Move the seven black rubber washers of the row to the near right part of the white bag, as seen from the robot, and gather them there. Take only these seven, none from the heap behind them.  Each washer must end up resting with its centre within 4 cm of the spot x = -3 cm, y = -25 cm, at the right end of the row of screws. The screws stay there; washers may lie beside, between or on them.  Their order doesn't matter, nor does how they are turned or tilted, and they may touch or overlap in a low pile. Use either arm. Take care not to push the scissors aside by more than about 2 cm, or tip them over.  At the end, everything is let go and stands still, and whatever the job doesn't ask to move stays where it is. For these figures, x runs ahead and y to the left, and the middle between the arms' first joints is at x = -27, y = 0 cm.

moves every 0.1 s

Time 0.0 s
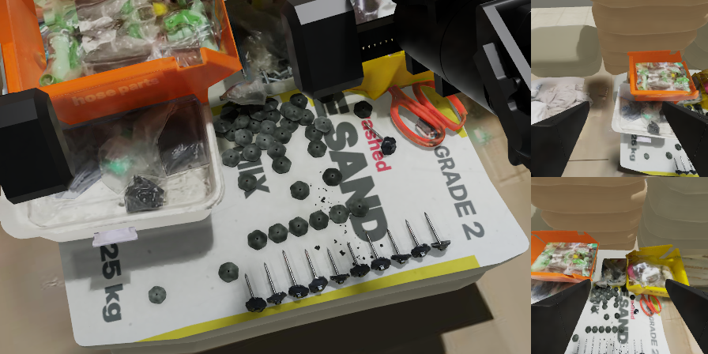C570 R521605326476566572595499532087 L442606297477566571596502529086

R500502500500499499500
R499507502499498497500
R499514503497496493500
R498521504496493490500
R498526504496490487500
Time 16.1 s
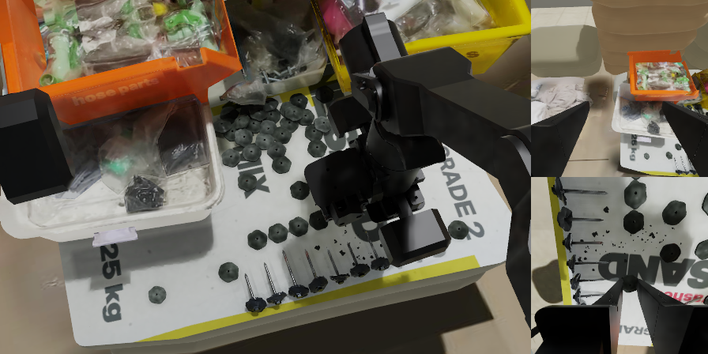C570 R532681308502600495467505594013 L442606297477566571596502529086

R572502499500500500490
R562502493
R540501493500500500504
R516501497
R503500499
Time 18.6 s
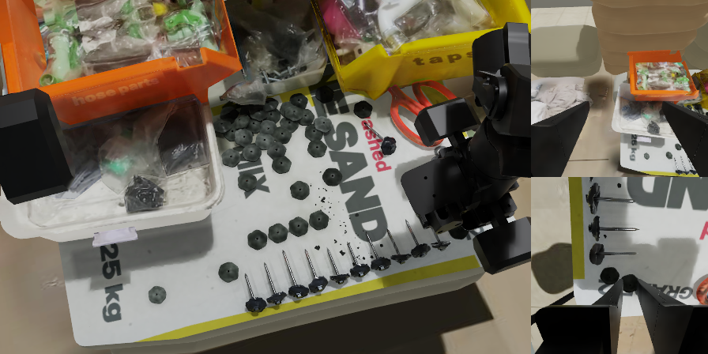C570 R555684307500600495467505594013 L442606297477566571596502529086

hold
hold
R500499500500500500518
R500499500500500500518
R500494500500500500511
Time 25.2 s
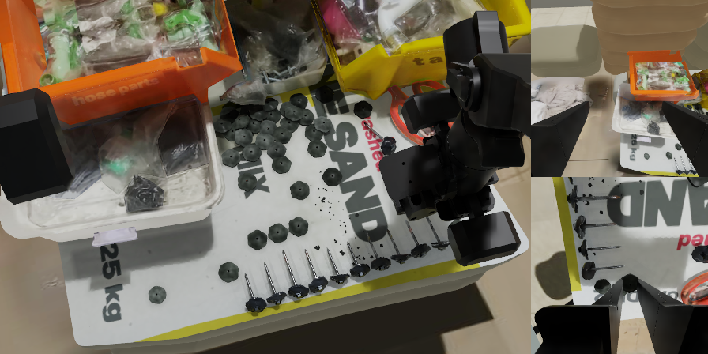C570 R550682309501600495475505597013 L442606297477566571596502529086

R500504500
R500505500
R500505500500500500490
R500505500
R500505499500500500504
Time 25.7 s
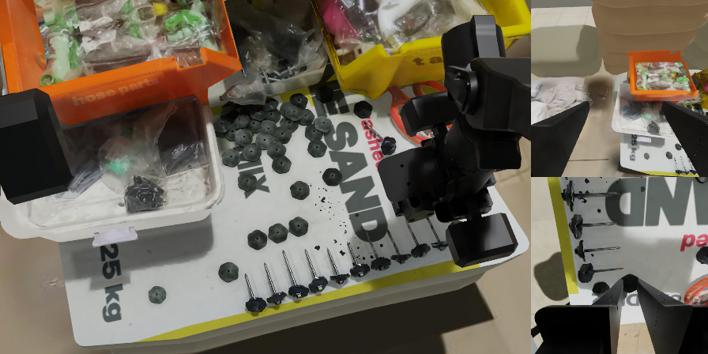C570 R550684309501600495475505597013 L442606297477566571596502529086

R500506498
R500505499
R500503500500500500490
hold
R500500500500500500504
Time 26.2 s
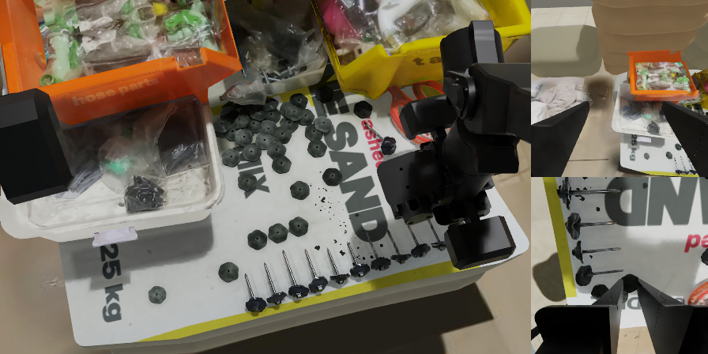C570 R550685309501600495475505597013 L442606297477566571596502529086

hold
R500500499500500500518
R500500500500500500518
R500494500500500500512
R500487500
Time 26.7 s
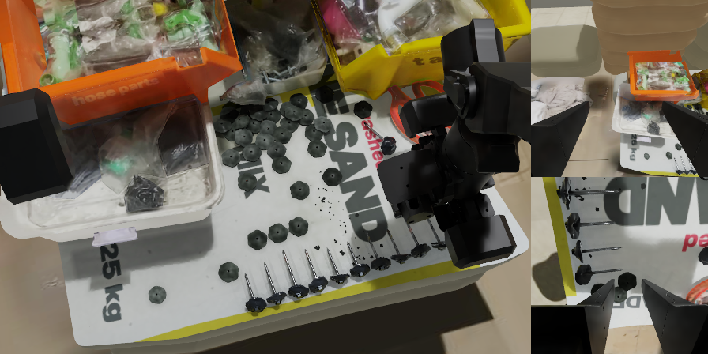C570 R550684309501600496475504597031 L442606297477566571596502529086

R500486500
R500492500
R500498500
hold
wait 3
R494500501
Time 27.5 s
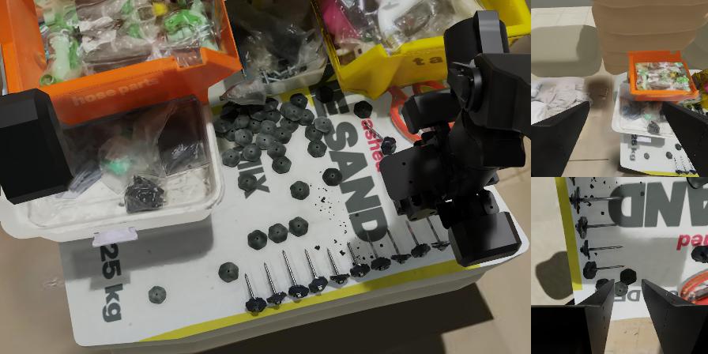C570 R550681308501600495475505597031 L442606297477566571596502529086

R479501503500497500500
R460500504500495500500
R444501500500493500500
R434502495500492500500
R432503489500492500500
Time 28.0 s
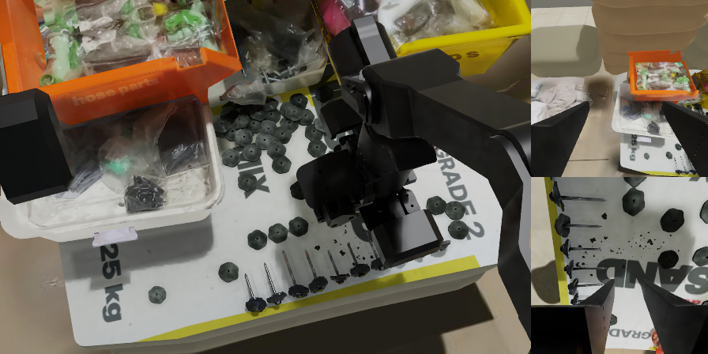C570 R526682307502600496465505593031 L442606297477566571596502529086

R437502485500493500500
R450502484500495500500
R469501488500497500500
R488501495
R498500500
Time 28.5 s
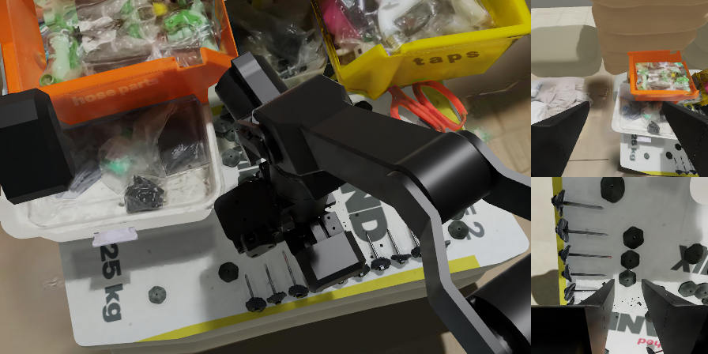C570 R510683302503600496459505591031 L442606297477566571596502529086

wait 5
R500502500
R500503500
R500505499
R500505500
R500505500
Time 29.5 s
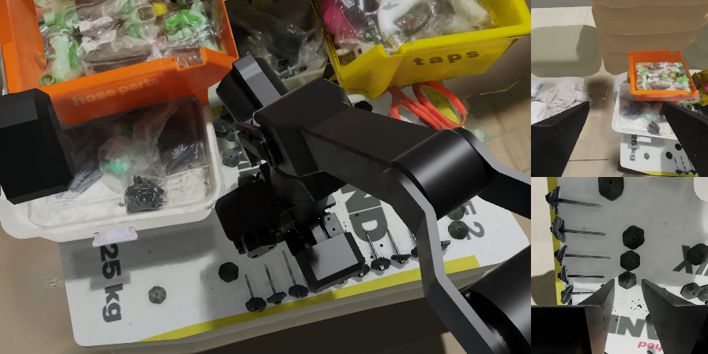C570 R510684302503600496459505591031 L442606297477566571596502529086

R500505500
R500503499
hold
hold
hold
hold
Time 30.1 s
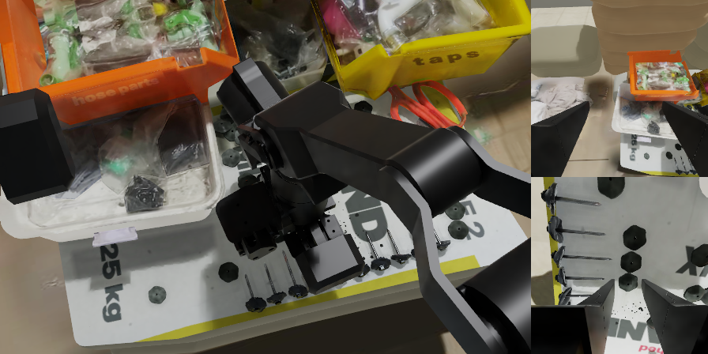C570 R510685302503600496459505591031 L442606297477566571596502529086

R500500500500499500477
R500500500500499500477
R500500500500500500490
hold
R500500500500500500495
R500500500500500500495
R500495499500500500504
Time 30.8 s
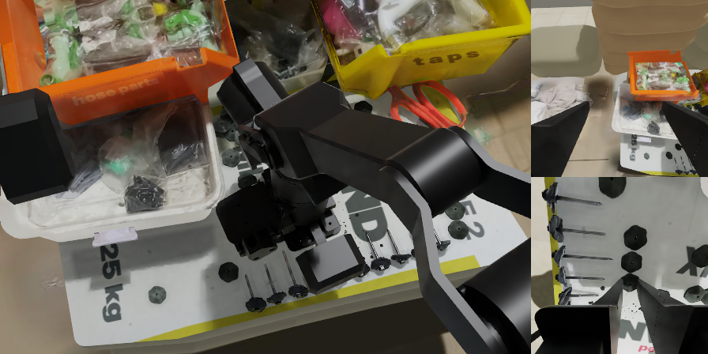C570 R510685302503600496458505591013 L442606297477566571596502529086

R500488500
R500485500500500500490
R499490501
R499496501500500500504
hold
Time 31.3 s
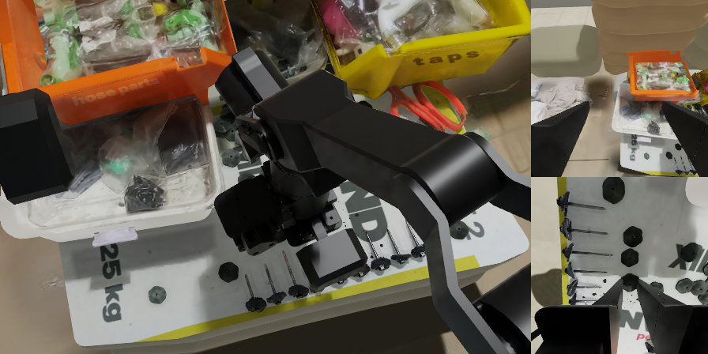C570 R510681302503600496458505591013 L442606297477566571596502529086

hold
hold
R505500502500500500490
R519500508
R539500514500500500504
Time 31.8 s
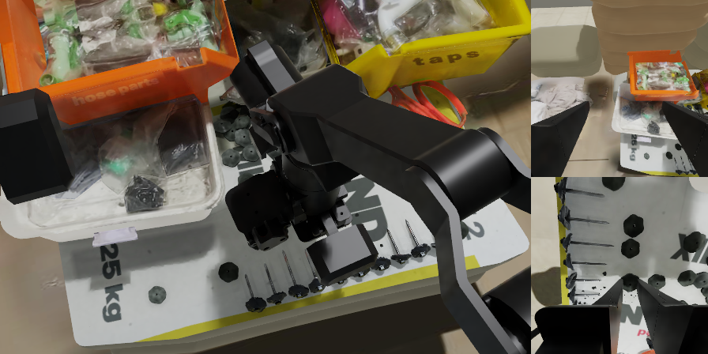C570 R515681304503600496459505591013 L442606297477566571596502529086

R555501516
R565502513
R569501509
R568501502500500500490
R561501496
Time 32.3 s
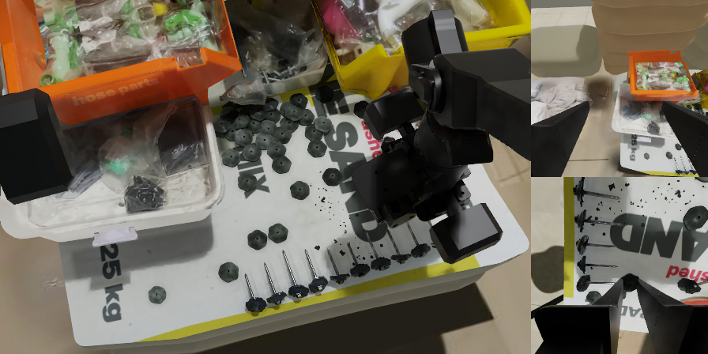C570 R546681309501600494459506591013 L442606297477566571596502529086

R547501494500500500504
R528501495
R511500498
R503500499
R500499501501500500490
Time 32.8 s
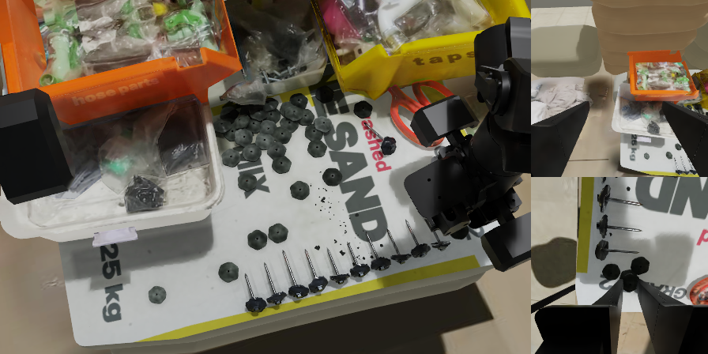C570 R555682307500600494459505591013 L442606297477566571596502529086

hold
R500500500500500500504
hold
hold
hold
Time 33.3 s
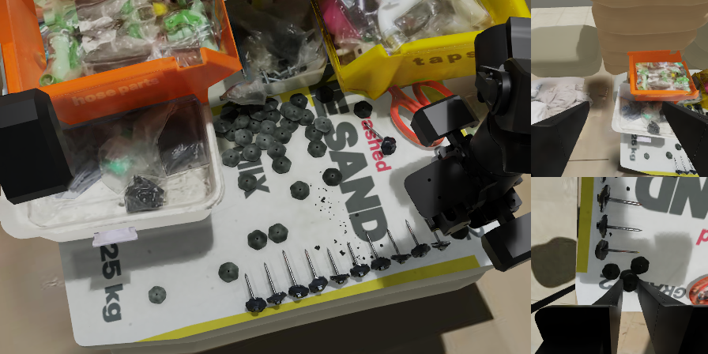C570 R555682307500600495459505591013 L442606297477566571596502529086

R500500500500500500490
R500502501
R500504500500500500504
R500504500
R500504500
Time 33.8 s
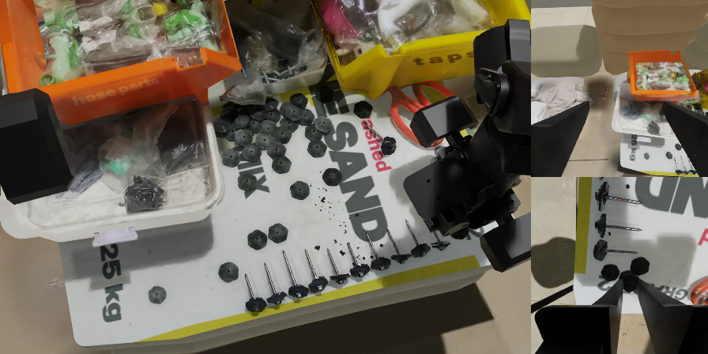C570 R555683307500600495459505591013 L442606297477566571596502529086

R500504500
R500503500500500500490
hold
R500501499500500500504
hold
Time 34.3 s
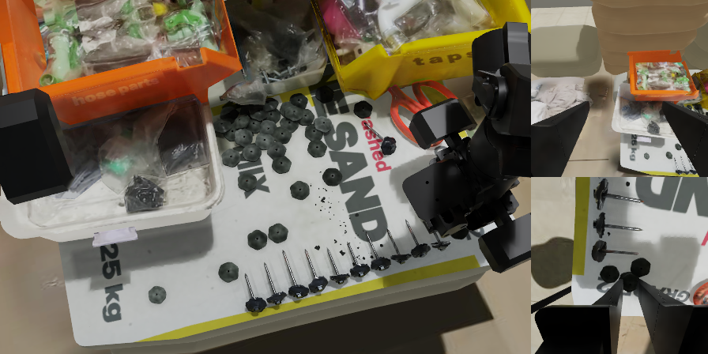C570 R555684307500600495459505591013 L442606297477566571596502529086

hold
hold
hold
R499499500500500500518
R500499500500500500518
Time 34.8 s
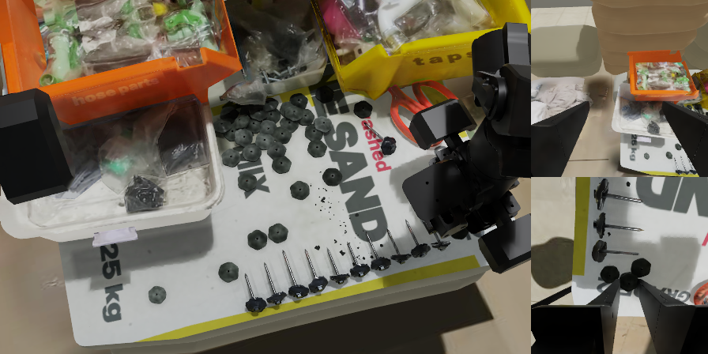C570 R555684307500600495459505591026 L442606297477566571596502529086

R500494500500500500511
R500488501
R500491500
R500497499
hold
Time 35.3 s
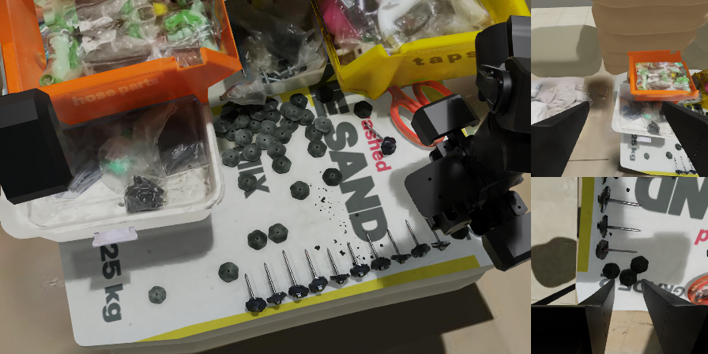C570 R555681307500600495459505591030 L442606297477566571596502529086

hold
hold
R494500501
R478500504500500503500
R458501507500500505500
R439501506500500507500
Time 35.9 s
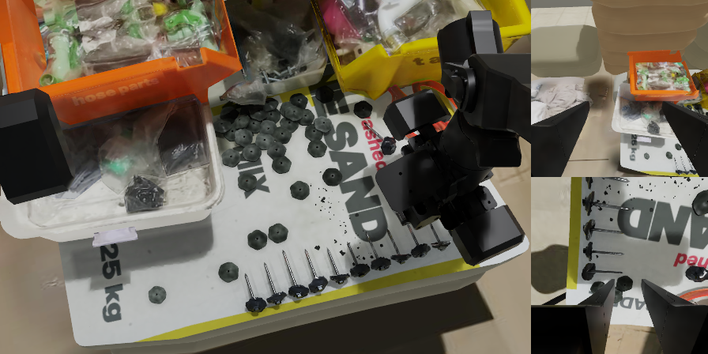C570 R544681309497600495458503591030 L442606297477566571596502529086

R426502501499500508500
R420501493497500509500
R423501485495500508500
R431501480495500507500
R447501480496500505500
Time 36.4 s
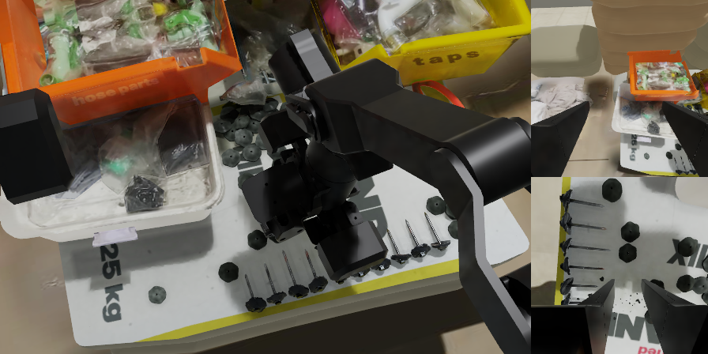C570 R509682302485598489458504591030 L442606297477566571596502529086

R468501486497500503500
R487500495
R498500499
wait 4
R500502500
R499503500
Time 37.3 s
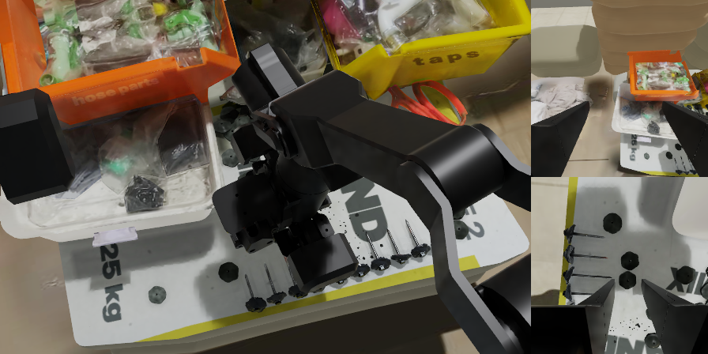C570 R504683300484598488458505591030 L442606297477566571596502529086

R499504500
R498505500
R499505499
R499504500
R499503500
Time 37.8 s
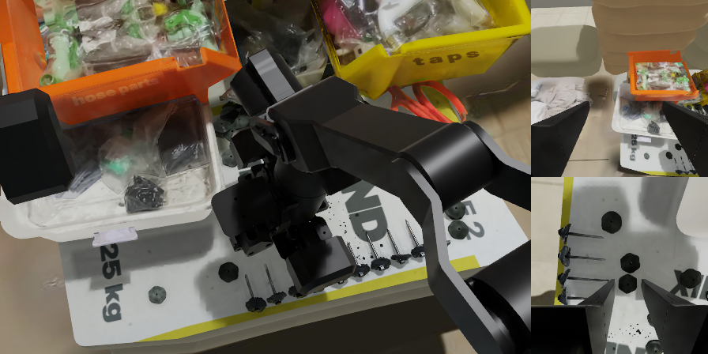C570 R503685300484598488458505591030 L442606297477566571596502529086

hold
hold
hold
hold
R500500500500500500477
R500500499500500500477
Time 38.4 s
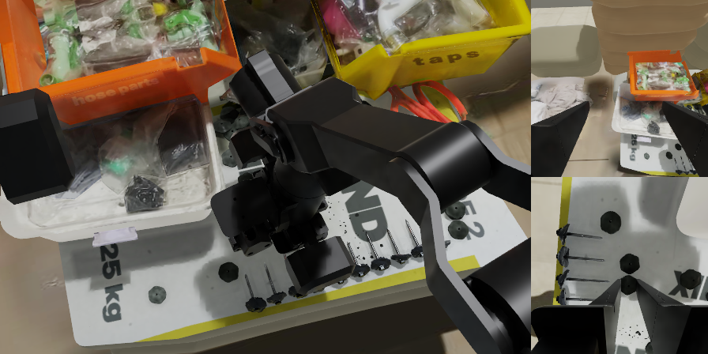C570 R503685300484598488458504591015 L442606297477566571596502529086

R500500500500500500491
hold
hold
R500500500500500500495
R501494501500500500504
R502488501
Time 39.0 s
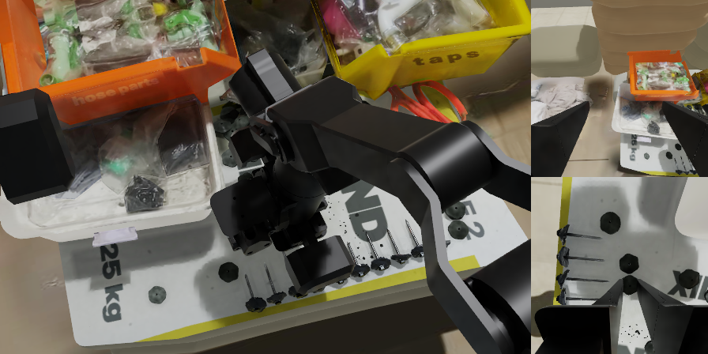C570 R503684300484598488458504591013 L442606297477566571596502529086

R502485502
R502489502500500500490
R501495501500500500504
hold
hold
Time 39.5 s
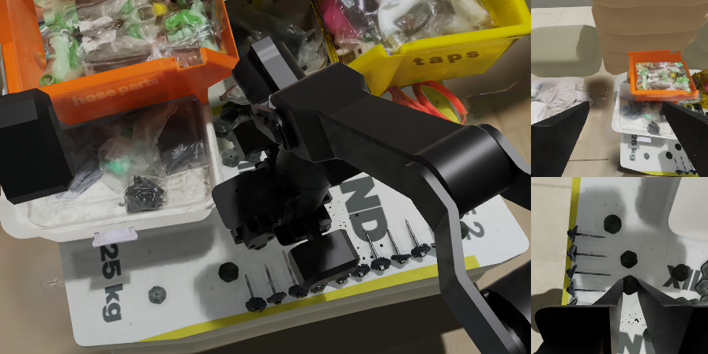C570 R504681300484598487459505591013 L442606297477566571596502529086

hold
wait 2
R500500500500500500490
R505500503500500500504
R520500509
R539501516
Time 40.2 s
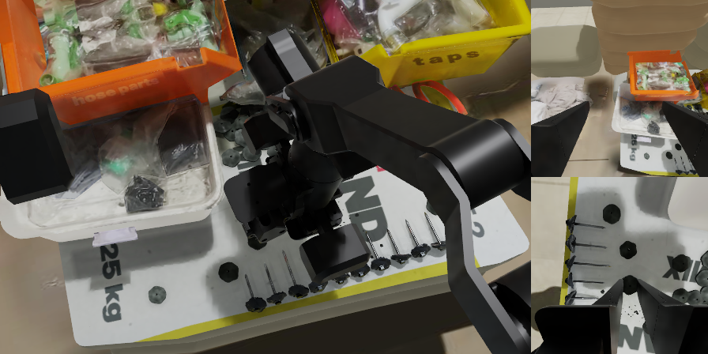C570 R509680303484598487459505591013 L442606297477566571596502529086

R554500520501500499500
R565500518
R570500513
R569500506
R561499501499500501500
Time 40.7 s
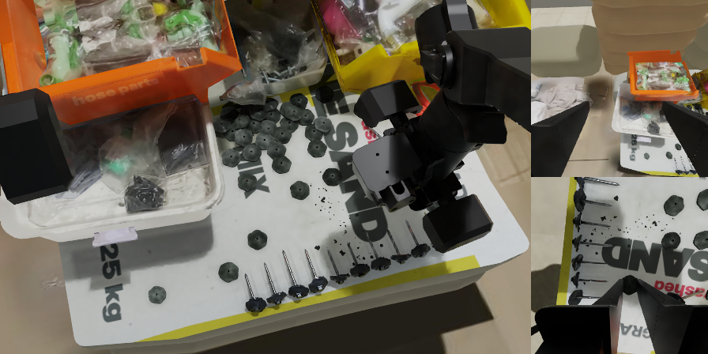C570 R537680310483598488459504591013 L442606297477566571596502529086

R548499497
R530500496
R511500498
R502500499
hold
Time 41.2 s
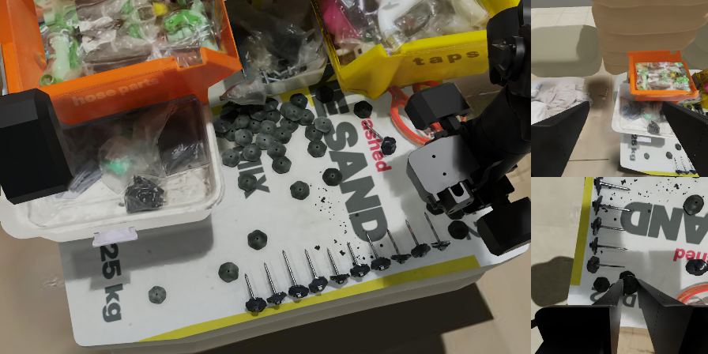C570 R550680309481597486458505591013 L442606297477566571596502529086

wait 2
R500502500
R500504500
R499505500500500500490
R499506499500500500504
R499505499
R499505499
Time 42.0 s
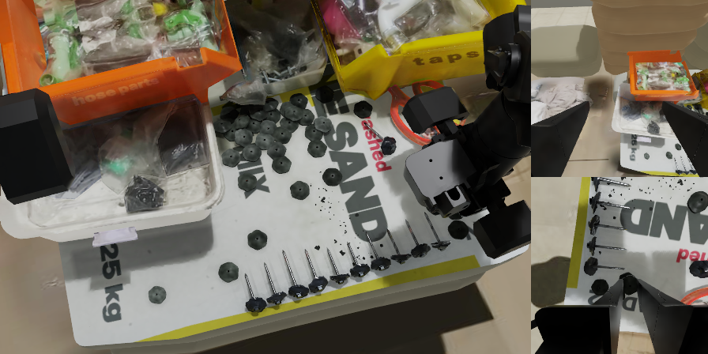C570 R550682309482597487458504591013 L442606297477566571596502529086

R499505499
R499504499
R500502500
hold
hold
R499500500500500500490
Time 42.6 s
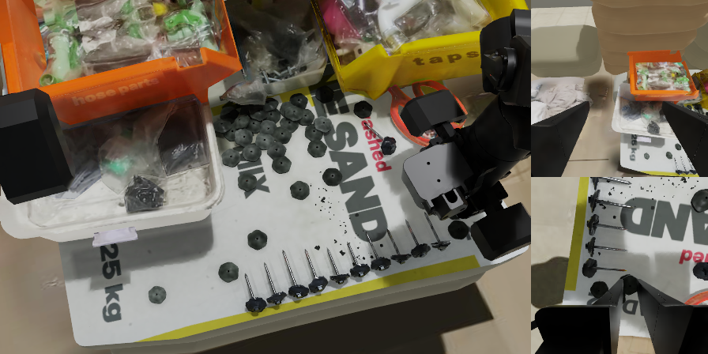C570 R549683308482597487458505591013 L442606297477566571596502529086

R499501500500500500504
R500501500
hold
hold
hold
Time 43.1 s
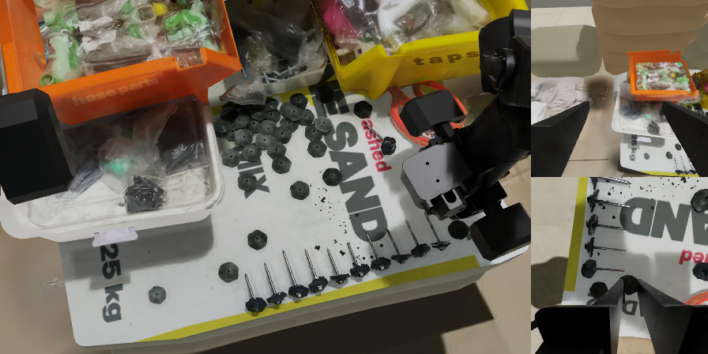C570 R549683308482597487458504591013 L442606297477566571596502529086

R500499500500500500518
R500499500500500500518
R501493500500500500511
R503488502
R502491501
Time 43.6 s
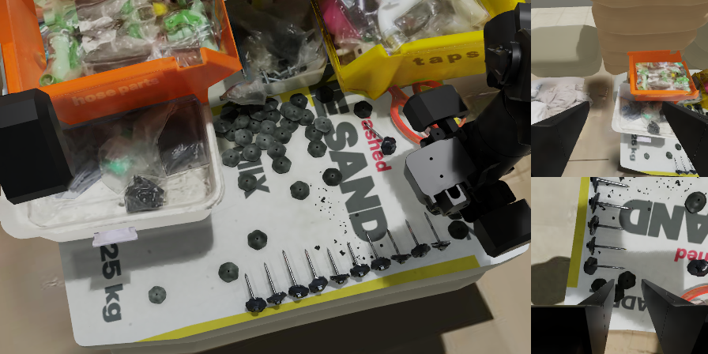C570 R550681309482597487459504591030 L442606297477566571596502529086

R500497500
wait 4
R498500500
R490501501500502500500
R479501503500503500500
R469501504501505500500
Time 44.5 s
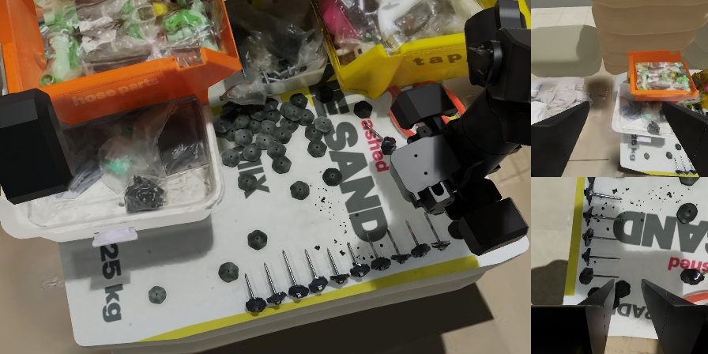C570 R544681309482598487461505592030 L442606297477566571596502529086

R461501503501506500500
R454502500501507501500
R449501498501507502500
R446501494500507502500
R446501490499508502500
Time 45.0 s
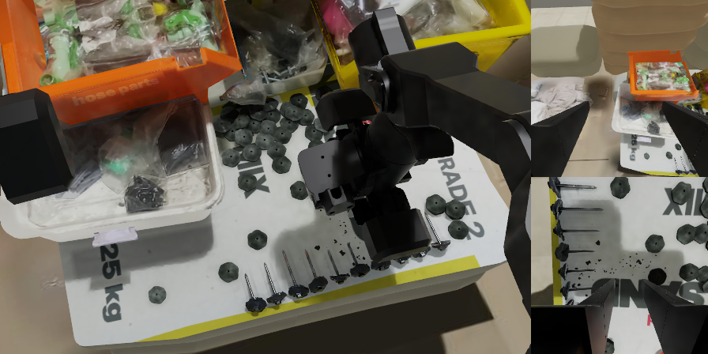C570 R521682308481598491472504596030 L442606297477566571596502529086

R448501486499508503500
R452501483499507503500
R457500482499506503500
R465500483499505502500
R474500487499503502500
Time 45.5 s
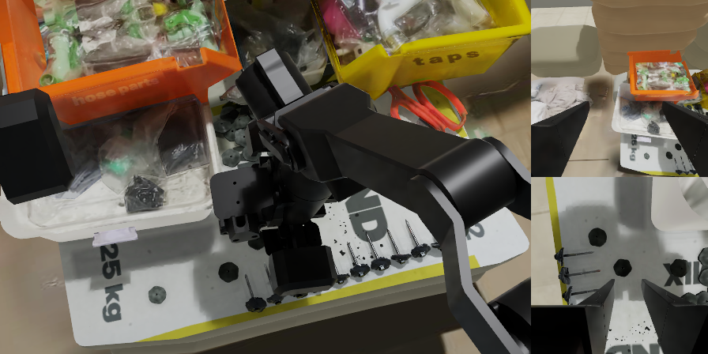C570 R501682300477597492482504598030 L442606297477566571596502529086

R485500492499502501500
R494500496
R498500499
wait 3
R500502500
R499503500
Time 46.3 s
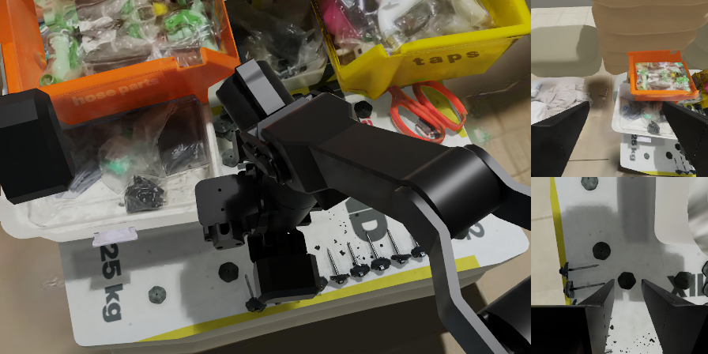C570 R498683298476597492483504598030 L442606297477566571596502529086

R499504500
R499504499
R499505499
R499505500
R499504499
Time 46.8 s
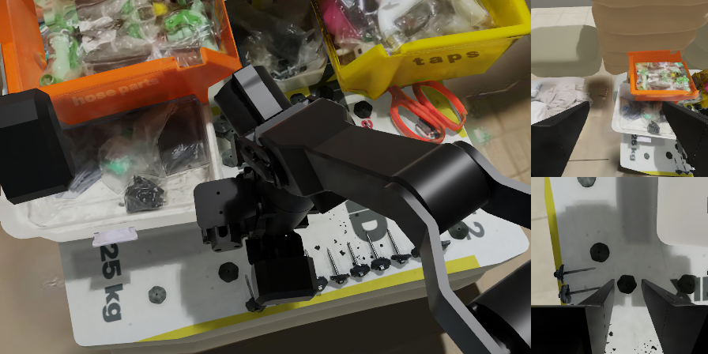C570 R497685298476597492483504598030 L442606297477566571596502529086

hold
hold
hold
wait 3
R501500500500500500477
R501500500500500500477
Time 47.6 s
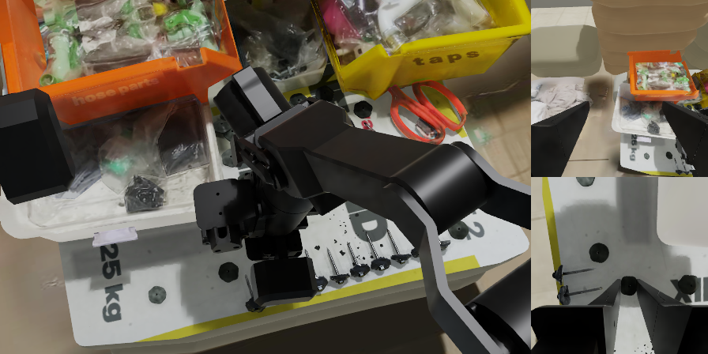C570 R497685298476597492483504599015 L442606297477566571596502529086

R500500500500500500490
hold
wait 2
R502494500500500500504
R503488500
R503485502
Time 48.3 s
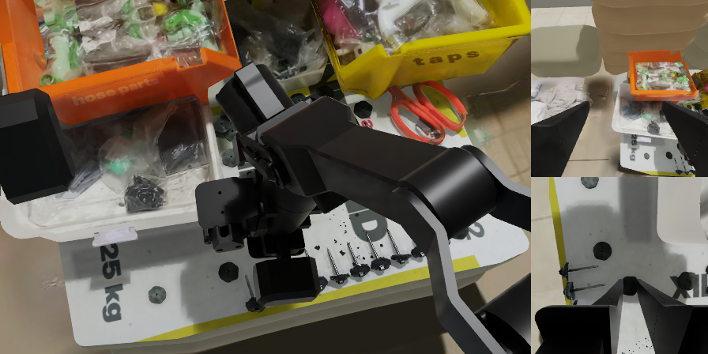C570 R498683298477597492483505599013 L442606297477566571596502529086

R502488502
R501494503
R500498502
R499498502
hold
hold
R499499502
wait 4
R504500503
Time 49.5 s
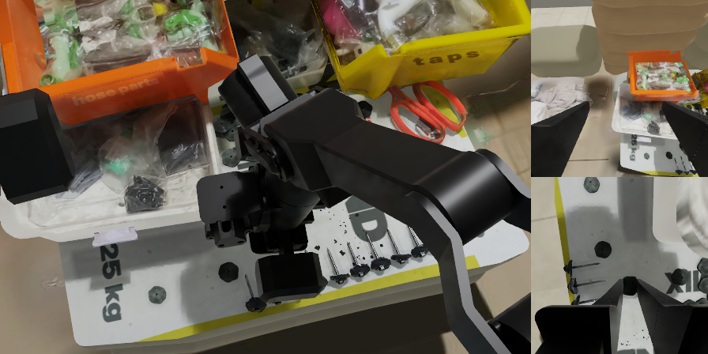C570 R499680298476597492484504599013 L442606297477566571596502529086

R515500508
R530501515
R543501519500500499500
R554501520500500498500
R562500518
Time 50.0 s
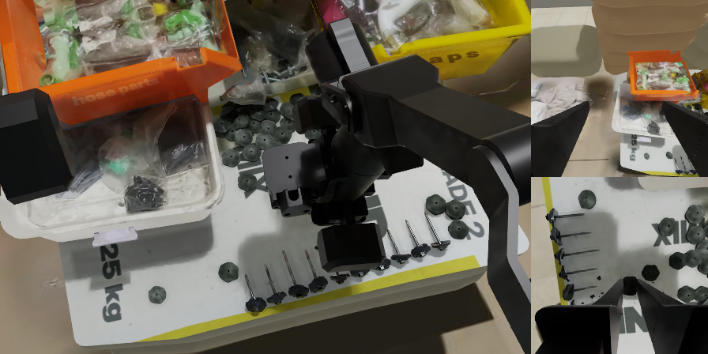C570 R517680307476597492484504599013 L442606297477566571596502529086

R568501513
R569500507
R565500501
R558499496499499501500
R549500492
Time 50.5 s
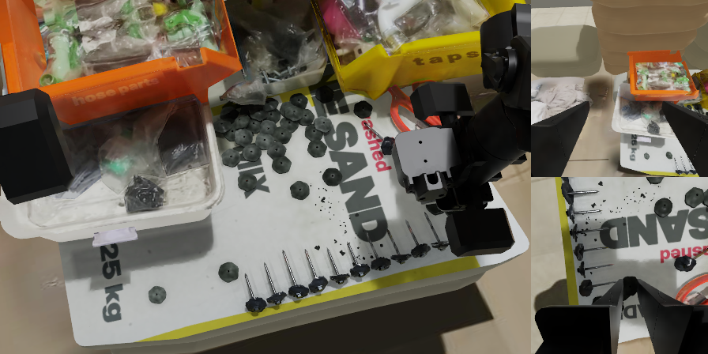C570 R547680309474596491483504599013 L442606297477566571596502529086

R537500492500500501500
R521500494
R508500497
hold
hold
